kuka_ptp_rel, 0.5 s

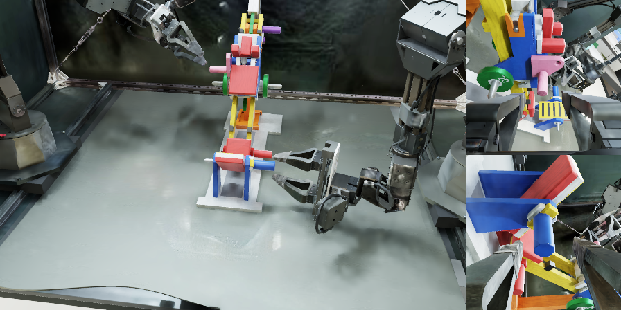R joints 30 33 60 44 -94 -89, -42 -84 86, 23 97 1, 1 -2 100, 40. L joints 53 -3 34 -77 65 67, 161 99 220, -37 -85 -36, -71 1 71, 40. Camera -745 -87 587, 82 11 -56, 13 -99 0

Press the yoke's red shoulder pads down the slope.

R: PTP_REL {A1 1.91, A2 0.19, A3 1.26, A4 1.99, A5 -0.93, A6 1.15}
R: GRIP(39.9)
L: GRIP(40.5)
